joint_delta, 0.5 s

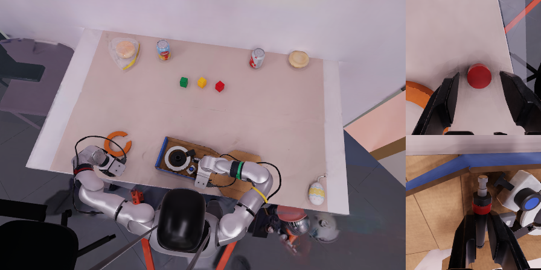R joints -89 -47 92 -17 -14 0 60, 250 -27 18, 14 17 -98, 16 97 19, 13. L joints -65 86 -100 48 -26 -60 -65, 202 338 16, -9 -23 -97, -94 34 1, 48. Camera 2 -39 1057, 36 2 -93, 10 -99 2

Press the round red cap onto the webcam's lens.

R501505500504501506501487 L500499500500500500500501
